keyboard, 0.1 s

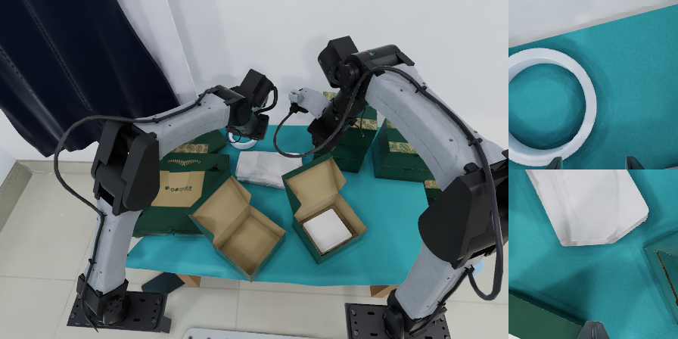R 122 533 421, -24 95 17, 60 1 80, 0. L -30 646 558, 12 86 49, 96 3 -29, 29. Camera 738, -3 84 55, 100 4 0

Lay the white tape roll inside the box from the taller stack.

L> d1 f4 w2
